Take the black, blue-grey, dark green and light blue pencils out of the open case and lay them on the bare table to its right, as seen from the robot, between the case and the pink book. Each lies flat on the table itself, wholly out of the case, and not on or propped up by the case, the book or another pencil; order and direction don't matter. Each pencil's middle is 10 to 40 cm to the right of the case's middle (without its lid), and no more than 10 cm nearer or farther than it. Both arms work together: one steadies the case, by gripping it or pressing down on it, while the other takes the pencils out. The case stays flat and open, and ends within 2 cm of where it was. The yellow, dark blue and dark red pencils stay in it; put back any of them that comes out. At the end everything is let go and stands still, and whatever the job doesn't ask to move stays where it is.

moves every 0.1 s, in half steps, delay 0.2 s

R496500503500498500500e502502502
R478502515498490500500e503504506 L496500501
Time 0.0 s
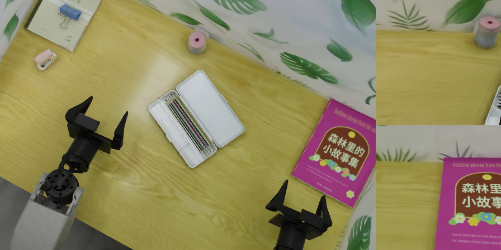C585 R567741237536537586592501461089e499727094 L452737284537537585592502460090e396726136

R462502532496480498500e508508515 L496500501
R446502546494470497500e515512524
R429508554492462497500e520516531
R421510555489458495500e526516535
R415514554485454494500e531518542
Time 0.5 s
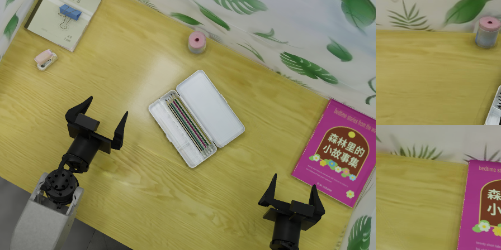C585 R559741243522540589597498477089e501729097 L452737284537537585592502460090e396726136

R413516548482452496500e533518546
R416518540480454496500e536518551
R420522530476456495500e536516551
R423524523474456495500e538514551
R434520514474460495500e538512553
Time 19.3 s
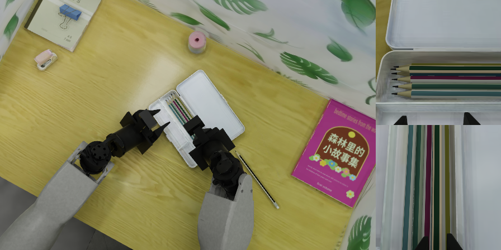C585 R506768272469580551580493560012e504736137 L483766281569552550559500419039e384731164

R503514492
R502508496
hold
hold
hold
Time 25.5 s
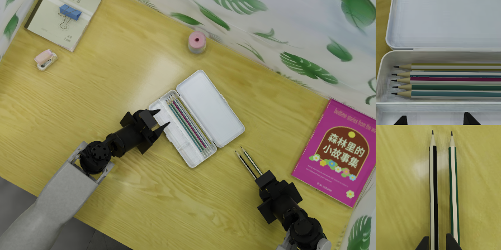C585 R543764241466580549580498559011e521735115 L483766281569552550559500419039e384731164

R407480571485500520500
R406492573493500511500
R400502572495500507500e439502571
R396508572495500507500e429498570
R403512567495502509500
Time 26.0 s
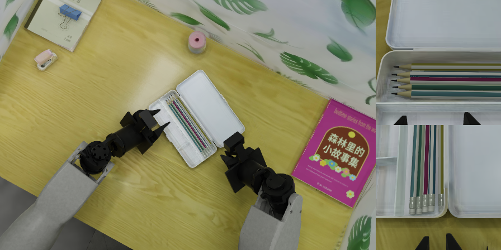C585 R519759258452579538578519559011e517737134 L483766281569552550559500419039e384731164

R412514560497500510500
R453518537
R484524514
R505526495
R509526489
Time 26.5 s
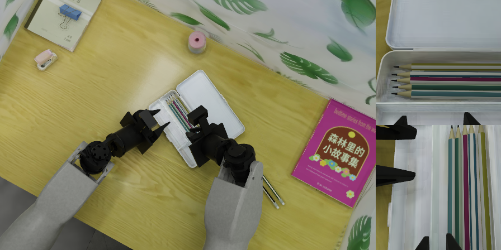C585 R499763271447577536577526559011e504736146 L483766281569552550559500419039e384731164

R507522489
R505514491
R507506495
R504504497
R504502499
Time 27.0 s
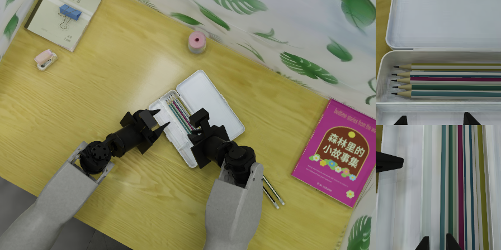C585 R500767269448577536577525558011e503736145 L483766281569552550559500419039e384731164

R504502499
R504502499
R504502499
R502502498
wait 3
R502506498
R502510496
R501512494
R499512492
R499508496
hold
hold
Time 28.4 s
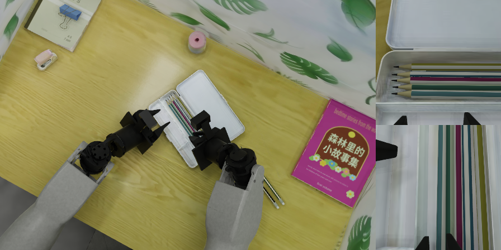C585 R501770268448577536577525558011e503736144 L483766281569552550559500419039e384731164

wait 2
R500500498
R499502494
R499508494
R499514494
R504508500
R509504505
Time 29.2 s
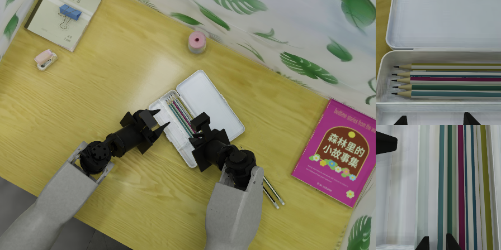C585 R501771267448577536577525558011e502736143 L483766281569552550559500419039e384731164

R509502505
R511504505
R510506501
R508506499
R502498500
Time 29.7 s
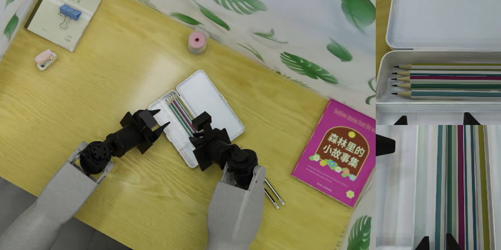C585 R501771268446576536577526559011e503736144 L483766281569552550559500419039e384731164

R496486503
R488486501
R484490496
R486494496
R494496497
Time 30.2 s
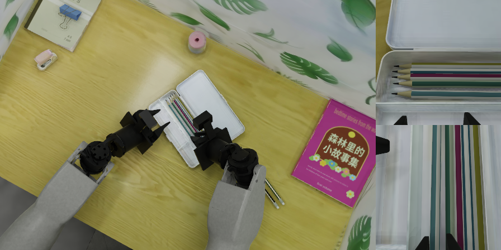C585 R501770268448577536577526558011e503736144 L483766281569552550559500419039e384731164

R496500498
R496500498
R496500500
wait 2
R500508496
R505516493
R507518493
R505514495
R502510498
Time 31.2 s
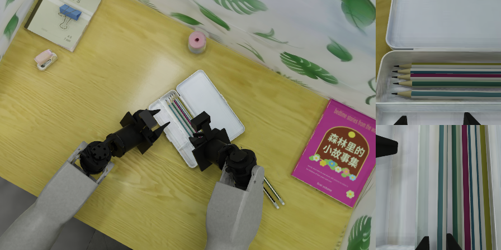C585 R501770268448577536577525558011e503736144 L483766281569552550559500419039e384731164

R496508498
R496508500
R500510500
R500506500
R498506500e508502499
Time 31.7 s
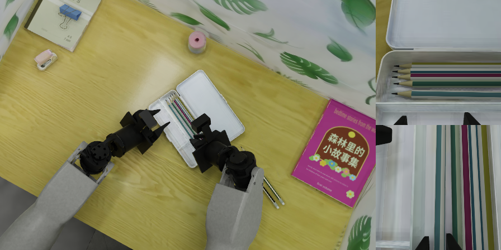C585 R501772267448578536578525558011e502736143 L483766281569552550559500419039e384731164

R498504500e508502499
R502504500
R502504498
R502504500
hold
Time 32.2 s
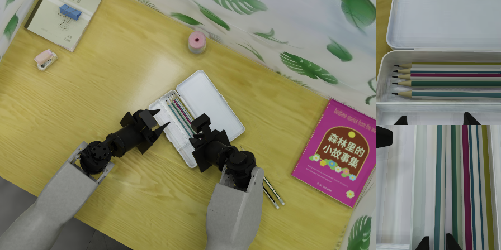C585 R501772267448577537577525558011e503736143 L483766281569552550559500419039e384731164

hold
hold
hold
R500502500498500500489
R500500500498500500489
R500500500500500500495
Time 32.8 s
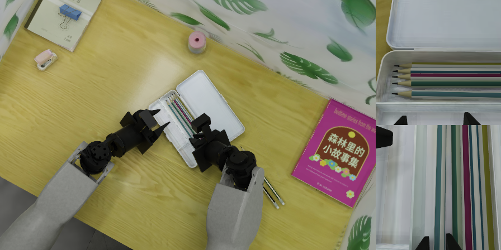C585 R501772267447577537577525558011e503736143 L483766281569552550559500419039e384731164

R502500500500500498495
R500500498500500500495
R504490500500500500507
R506480503
R507464505
R509452507
R505448511
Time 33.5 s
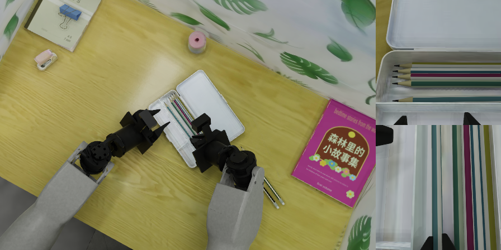C585 R501772267447577535577527558006e504736143 L483766281569552550559500419039e384731164

R505452511
R501472506
R500486504
R500494502
R498496502
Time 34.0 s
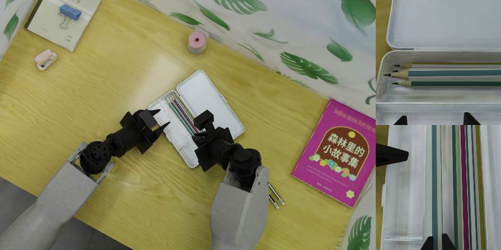C585 R502763268448577536577526558006e507736144 L483766281569552550559500419039e384731164

R498496502
R516494486502500496500
R531494474505500493500
R561486447512500487500
R584488426512500481500
R598496409515502478500
R600502408517502476500e503494398
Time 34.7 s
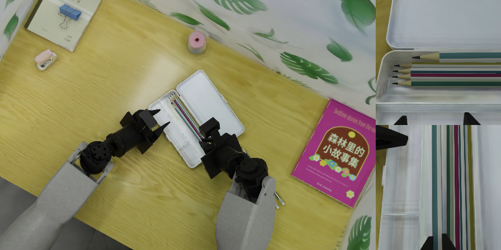C585 R507760264450578539578520559006e509737140 L483766281569552550559500419039e384731164

R597510401515500478500e491488394
R591514400515500478500
R582522411515500480500
R575530419512500483500
R549544444505500491500
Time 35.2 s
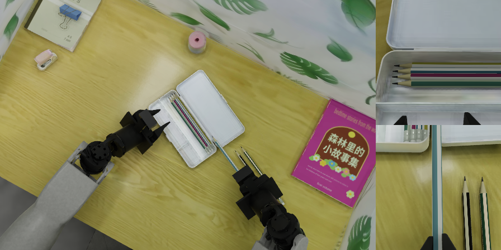C585 R535760241469580552580493559006e512735115 L483766281569552550559500419039e384731164

R525556463
R506548485
R503538494
R500522500
R496514501
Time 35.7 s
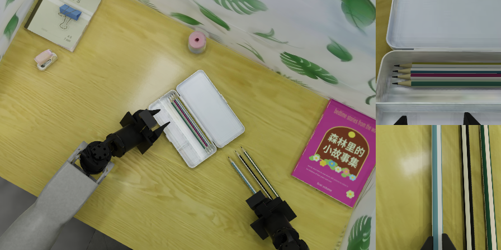C585 R544771230474580554579486559006e512732103 L483766281569552550559500419039e384731164

R496506501
hold
hold
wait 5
R500500500500500500514
R500500500500500500505
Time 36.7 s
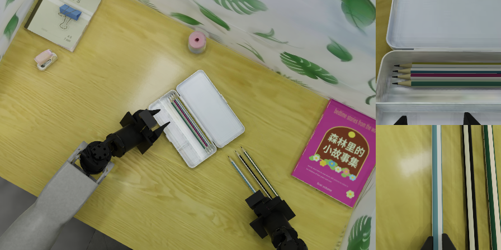C585 R544773230474579555579485559006e511732103 L483766281569552550559500419039e384731164

hold
hold
hold
hold
hold
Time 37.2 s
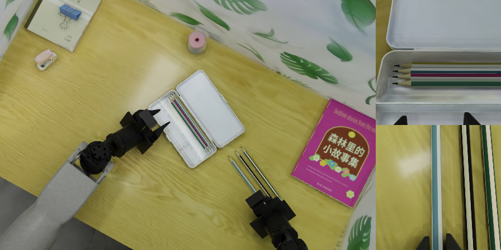C585 R544773231474579555579485559011e511732103 L483766281569552550559500419039e384731164

R504484500
R508468503
R483452524495500507500
R460442543490500513500
R434444574485500520500
R420450591482500528500
R417458603485500526500
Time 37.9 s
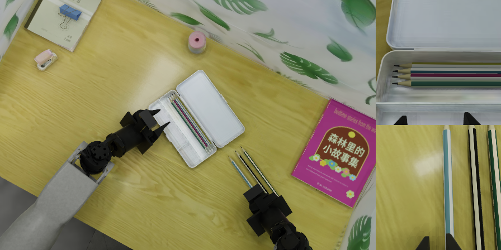C585 R540768232469581550580494559011e512733106 L483766281569552550559500419039e384731164

R417470603485500522500
R413486602490500517500
R411500602495500509500
R412508596495500507500
R412510590495500507500
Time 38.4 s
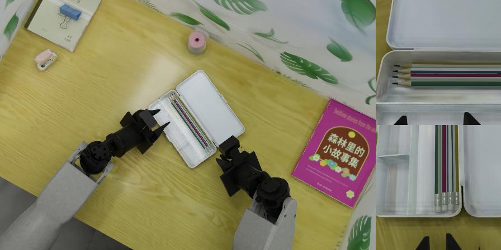C585 R516760257451578538578520559011e512737133 L483766281569552550559500419039e384731164

R448516564
R473518537
R495522509
R509526493
R511524489
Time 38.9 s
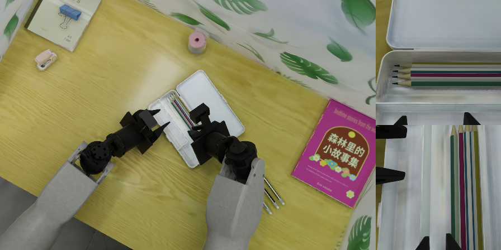C585 R500764272448577536577525558011e504736148 L483766281569552550559500419039e384731164

R507518491
R504506497
R506500499
R506498501
R506498503
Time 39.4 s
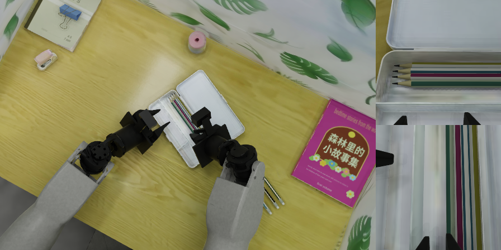C585 R501768270448578536578525558011e503736146 L483766281569552550559500419039e384731164

R506498503
R506498503
R504500500
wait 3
R504506499
R507510495
R509514493
R507518491
R501516492
R499512496
R493506495
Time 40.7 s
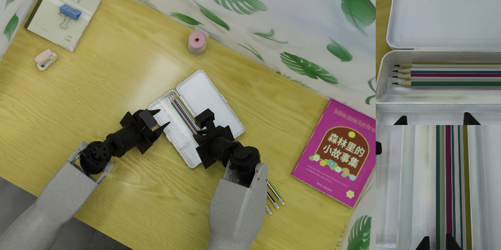C585 R503770269449578536578524558011e503736146 L483766281569552550559500419039e384731164

R489502495
R485502492
R485502490
R489502493e505502491
R493502495e507502493
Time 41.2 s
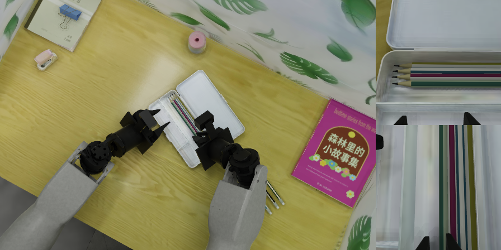C585 R503771269448577536578524558011e503736145 L483766281569552550559500419039e384731164

R496494501
R501486506
R505486509
R507490511
R505494509
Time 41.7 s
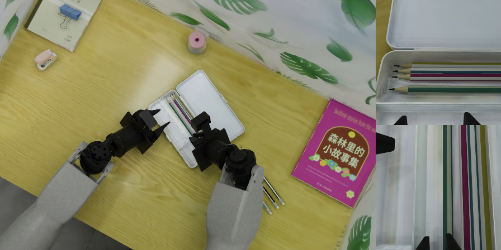C585 R501770268448577536577525558011e503736144 L483766281569552550559500419039e384731164

hold
hold
hold
hold
hold
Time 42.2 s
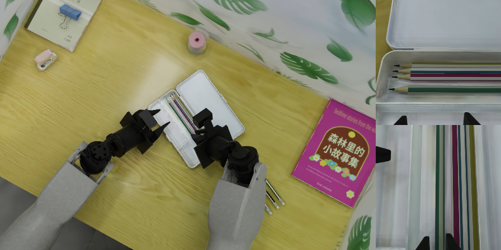C585 R502768270448577536578525558011e504736145 L483766281569552550559500419039e384731164

R501508494
R503516490
R503516492
R503516494
R500512498
R496508500
R496508500
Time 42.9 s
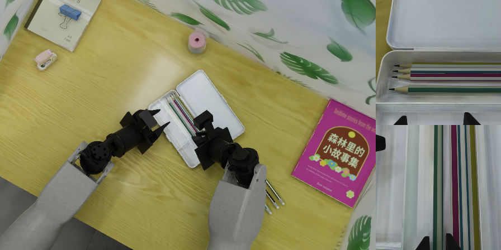C585 R503771268448578536578525558011e504736144 L483766281569552550559500419039e384731164

R498510500
R500506500
hold
hold
hold
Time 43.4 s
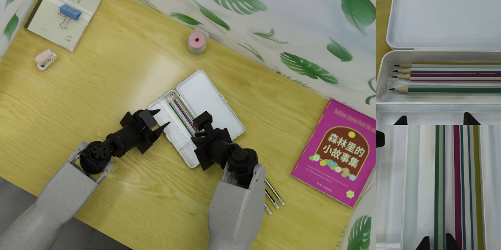C585 R502772268448578536577525558011e504736144 L483766281569552550559500419039e384731164

R498504502
R496506501
R498504502500502502489
R498504500500502502489
R496502498500500500495
R496502500500500500495
R496504500500500500495
R500494500500500500508
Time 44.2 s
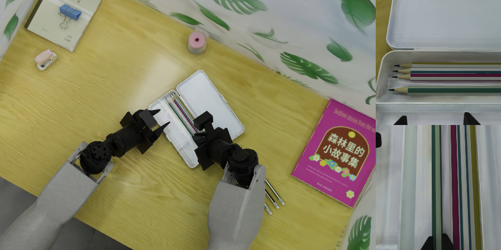C585 R502772268448577537578525558006e504736144 L483766281569552550559500419039e384731164

R504482502
R508464503
R507450505
R507446505
R507452507
R505472505
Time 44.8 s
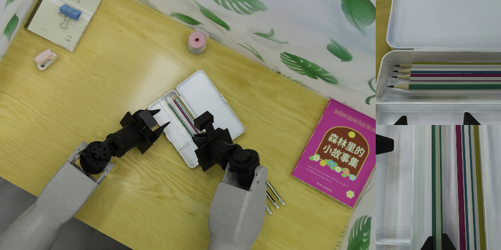C585 R502769268447577535578527557006e504736144 L483766281569552550559500419039e384731164

R502486502
R502494500
R500496500
R500496500
R500496500
hold
R502496502
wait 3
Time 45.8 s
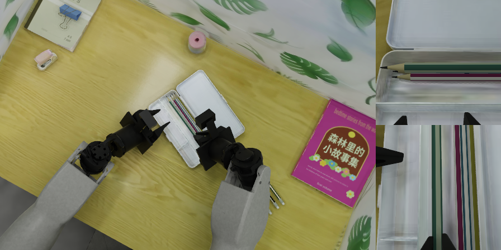C585 R503763268448577536578526557006e506736145 L483766281569552550559500419039e384731164

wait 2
R514498484502500496500
R528496469505498493500
R556488440510500487500
R571490416510500483500
R587496398513500477500
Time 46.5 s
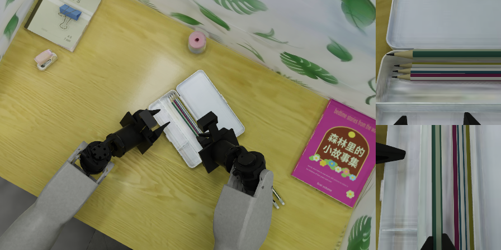C585 R506760266450578538578521559006e508736141 L483766281569552550559500419039e384731164

R587504396515500476500e498492385
R586512392517500476500e487484381
R582518389517500478500
R569526398513498479500
R568534406510500481500
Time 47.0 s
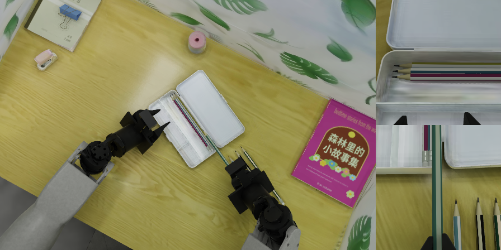C585 R528759244466580550580497560006e511735117 L483766281569552550559500419039e384731164

R546548435505500491500
R519558458
R504546484
R503538492
R500522498
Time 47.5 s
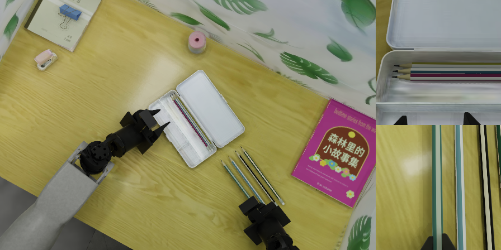C585 R540769227473580554579486560006e510731099 L483766281569552550559500419039e384731164

R498514502
R498508502
R498506500
hold
hold
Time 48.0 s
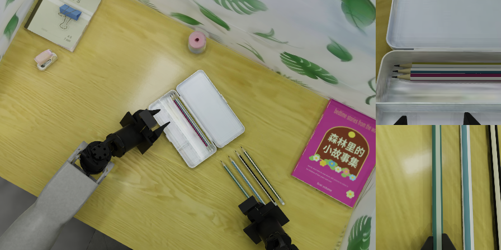C585 R540772227473580554579485560006e509730099 L483766281569552550559500419039e384731164

R500502500500502500514 L504496502
R500502500500502500508 L507492505
R502490500 L513478508
R506478501 L517464512
R506456503 L503440508
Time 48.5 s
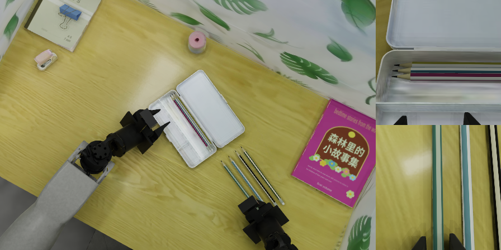C585 R540772227473579555579485560015e509730099 L483766281568553550559500419039e384731164

R507436505 L491414505505500495500
R507424507 L470396498507502493500
R511420509 L452396496509502493500
R511436509 L456418495509502495500
R509456509 L475436491507504495500
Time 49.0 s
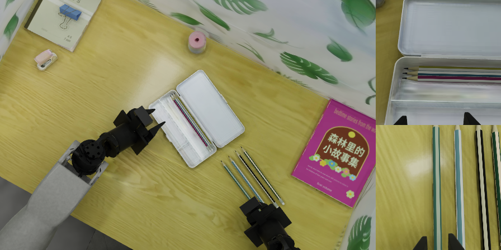C585 R539761227472579554579488560014e510731100 L478756280567556549560498420039e382731163

R507480505 L499454494505504493500
R506494501 L508466501505502493500
R504498499 L513468506507502493500
R504498499 L513468506507502493500
R504500499 L511468505507502493500
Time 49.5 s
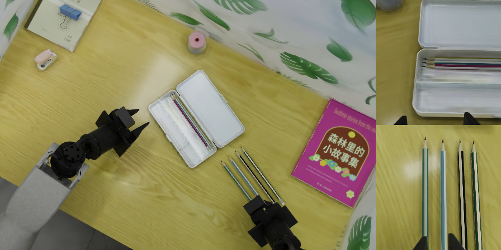C585 R540753229472579555579486560014e513731101 L471750279566556549560499420039e375728161

L513468506507502493500
L509476505505502495500
L506486503
L504492502
L502494502
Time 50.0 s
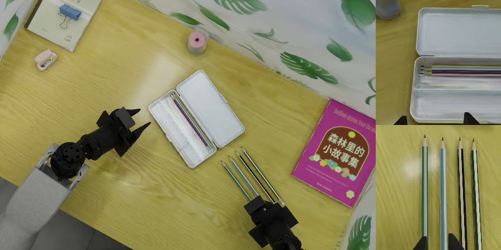C585 R540753229473579555579486560014e514731101 L472748279568554550559499420039e375728161

hold
hold
hold
hold
hold
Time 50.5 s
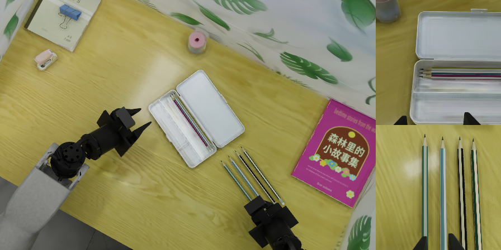C585 R540753229473579555579486560014e514731101 L472747279568553550559499419039e375728161

hold
hold
hold
hold
hold
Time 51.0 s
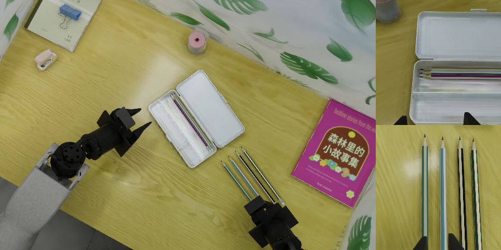C585 R540753229473579555579486560014e514731101 L473747279568553550559499419039e375728161

hold
hold
hold
hold
hold
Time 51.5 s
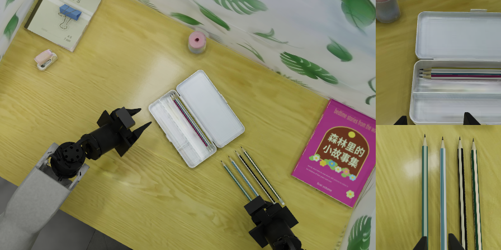C585 R540753229473579555579486560014e514731101 L473747279568553550559499419039e375728161

done
